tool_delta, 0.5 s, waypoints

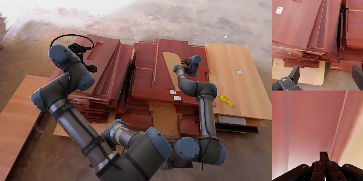R 529 1249 1158, -6 80 60, -99 3 -13, 0. L -289 675 559, 0 89 46, 100 1 -1, 87. Camera 1285, 0 84 54, 100 0 0

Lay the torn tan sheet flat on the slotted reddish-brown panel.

R502540493492514491499 L500500500500500500501
